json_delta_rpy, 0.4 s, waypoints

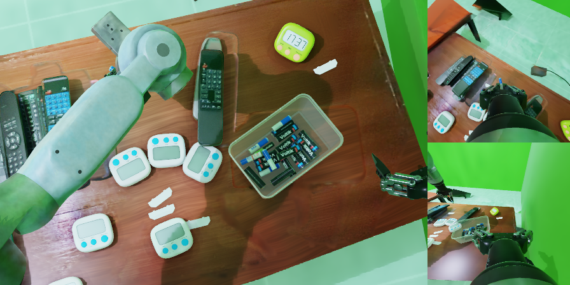R 423 -325 168, 79 23 -56, 28 -96 -1, 103. L 623 151 110, 31 26 -92, 65 -76 0, 10. Camera 175 22 1219, 26 -3 -97, -10 -99 0

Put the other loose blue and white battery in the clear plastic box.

{"left": {"position": {"x": -76.7, "y": -135.9, "z": 3.3}, "rotation": {"roll": 2.4, "pitch": -2.2, "yaw": -19.3}, "grip": 0.00}}
